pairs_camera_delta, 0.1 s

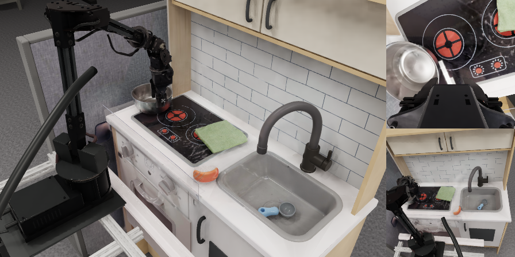R -93 -81 982, -3 73 69, 32 66 -68, 35. Camera 658, 0 -81 -59

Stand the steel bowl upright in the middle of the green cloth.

position x=-3 y=-2 z=+7 rotation rx=-0.5 ry=-0.6 rz=+0.3 grip=+1
